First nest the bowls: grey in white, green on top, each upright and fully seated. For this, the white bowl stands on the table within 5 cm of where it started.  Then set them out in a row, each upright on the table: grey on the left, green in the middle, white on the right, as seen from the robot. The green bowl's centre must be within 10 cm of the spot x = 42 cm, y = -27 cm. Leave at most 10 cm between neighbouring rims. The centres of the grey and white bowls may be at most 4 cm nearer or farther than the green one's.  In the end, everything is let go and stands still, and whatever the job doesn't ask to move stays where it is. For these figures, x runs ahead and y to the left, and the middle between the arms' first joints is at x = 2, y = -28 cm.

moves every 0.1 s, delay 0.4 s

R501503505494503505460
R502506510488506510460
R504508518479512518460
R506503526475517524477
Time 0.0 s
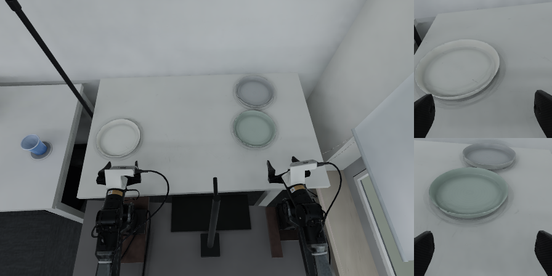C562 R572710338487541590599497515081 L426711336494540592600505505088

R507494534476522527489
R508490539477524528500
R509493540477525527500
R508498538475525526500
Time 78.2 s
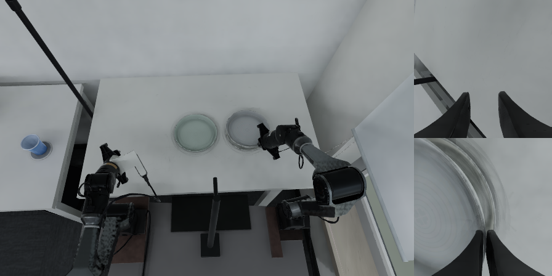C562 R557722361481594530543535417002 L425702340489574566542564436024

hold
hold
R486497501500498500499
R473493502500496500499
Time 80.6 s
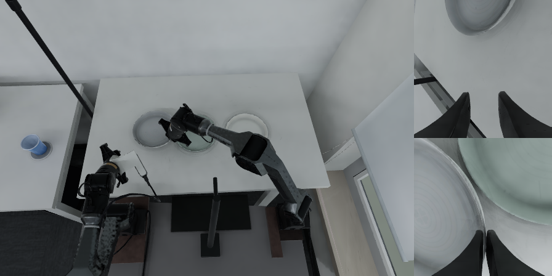C562 R463726367471595515579532448002 L425702340489574566542564436024

R497498496
R498498495
R499498494
R500499494
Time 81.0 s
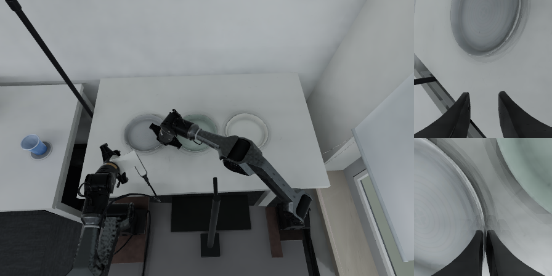C562 R456732369469594515580534451002 L425702340489574566542564436024

R501499493
R502499493
R502499493
R502499493
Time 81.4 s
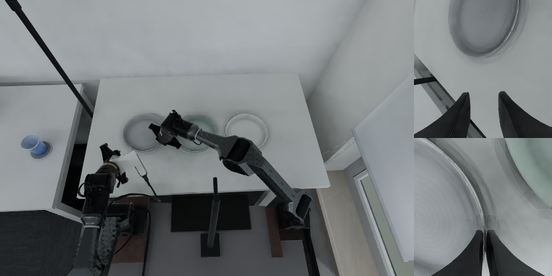C562 R456732369467593516580536452002 L425702340489574566542564436024

R503499493
R503499493
R503499493
R503499495
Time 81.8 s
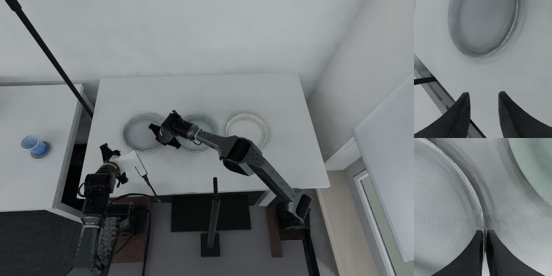C562 R455732369467593517579537452002 L425702340489574566542564436024

R503499496
R502499497
R502499497
R502499498
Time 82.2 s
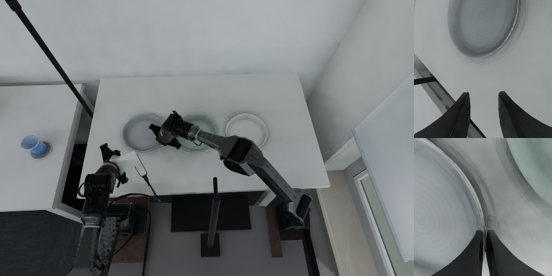C562 R456732369467593517580537452002 L425702340489574566542564436024

hold
hold
hold
hold
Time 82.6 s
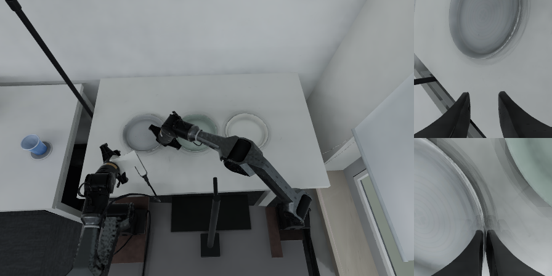C562 R456732368467593517580537453002 L425702340489574566542564436024

R500499501500501500520
R500499501500501500520
R499499502500501501515
R496495504501501503500
R496494505501501503500
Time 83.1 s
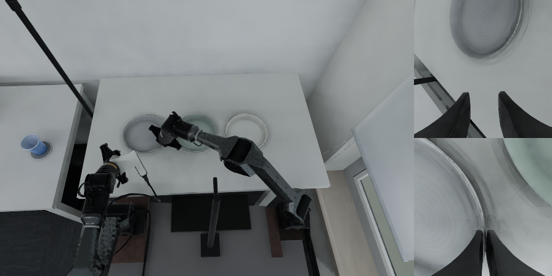C562 R456732367468593516581536453007 L425702340489574566542564436024

R496494505502501503500
R496494505501501503500
R498490504
R501485502
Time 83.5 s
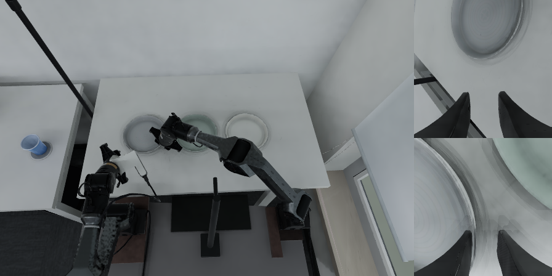C562 R457733366470594515582533452021 L425702340489574566542564436024

R504477500
R507469498
R525468500501504501500
R542471502502507502500
R558474505503512503500
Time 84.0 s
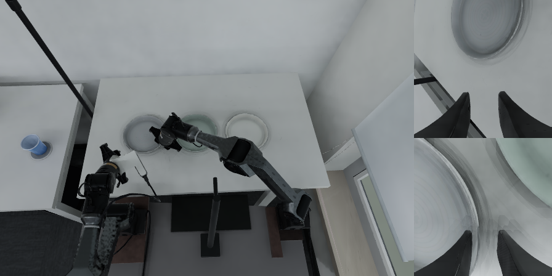C562 R457730366468594516581535453021 L425702340489574566542564436024

R564473509505514504500
R567473508505515504500
R568475506505515504500
R568479503506515504500
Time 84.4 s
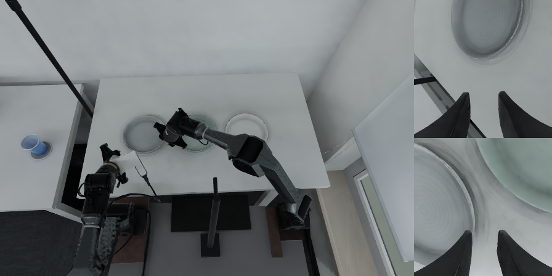C562 R467721366468593518577536448021 L425702339489574566542564436024

R569483501506515503500
R569486498506515503500
R569489496506515502500
R569492494505516501500
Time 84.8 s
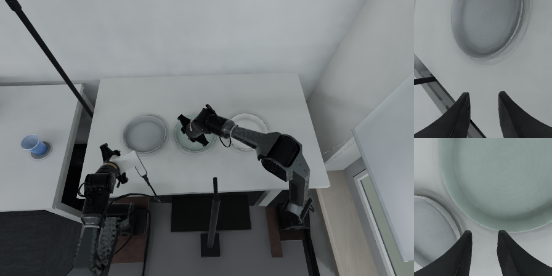C562 R490711367468590529565543438021 L425702339489574566542564436024

R568494492505516501500
R568498489505516500500
R568501487505515499500
R568504485505515499500
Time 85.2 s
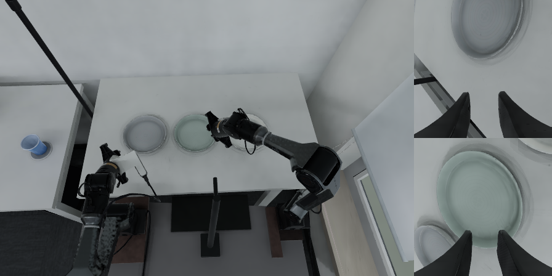C562 R516703364471586543549552430021 L425702339489574566542564436024

R567506483505515498500
R566509480504515497500
R566510478503515497500
R566514474502516496500
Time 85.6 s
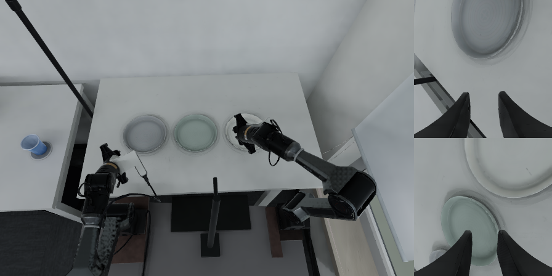C562 R539698359476581554533559426021 L425702339489574566542564436024

R565516472501515495500
R555518474499512494500
R545518478498509494500
R530516485496506495500
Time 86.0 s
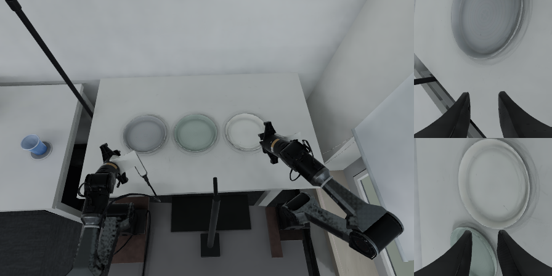C562 R559697352484575564518566428021 L425702339489574566542564436024

R520516491495503496500
R510514498494500497500
R504512502494499498500
R500511505494498499500
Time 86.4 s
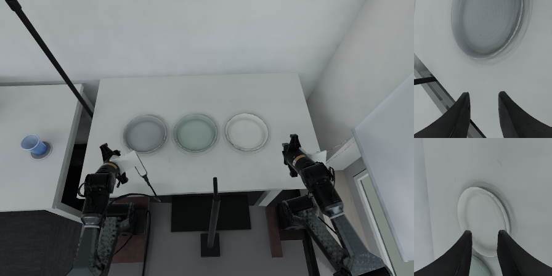C562 R575698342495570571509571430021 L425702339489574566542564436024

R499511506494499500500
R499511506494499500500
R500511506494499500500
R500510506495499500500
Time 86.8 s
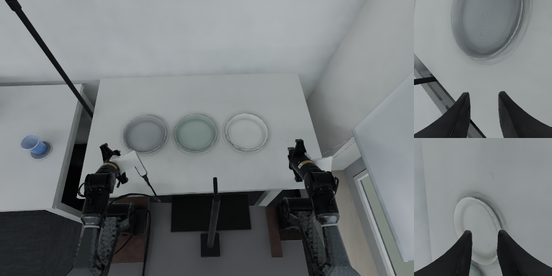C562 R578699341497570571509571430021 L425702339489574566542564436024

R500507505496500500500
R499505504
R500502502
hold
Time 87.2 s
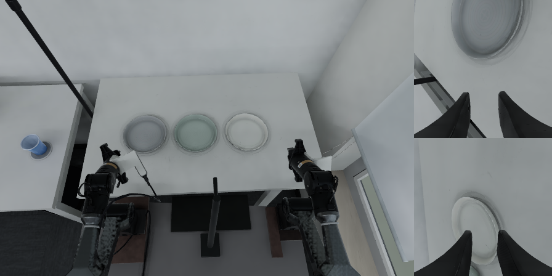C562 R578701341497573569510569428021 L425702339489574566542564436024

hold
hold
hold
hold
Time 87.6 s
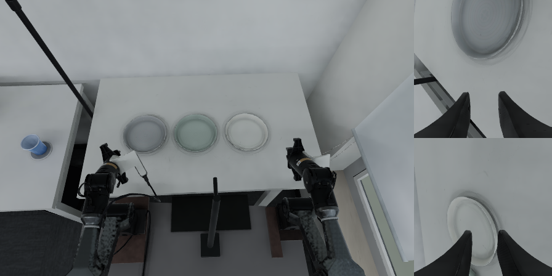C562 R577701342497574568509567427021 L425702339489574566542564436024

hold
hold
hold
hold
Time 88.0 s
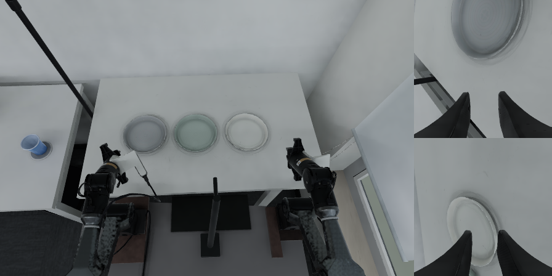C562 R577701342497574567509567427021 L425702339489574566542564436024

hold
hold
hold
hold
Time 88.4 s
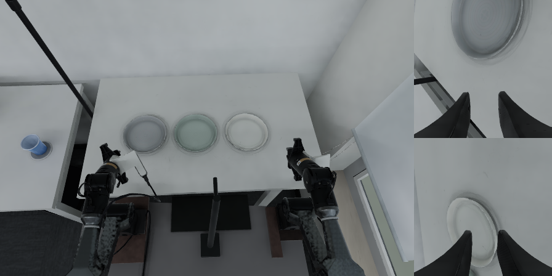C562 R577701342497574567510567427021 L425702339489574566542564436024

done
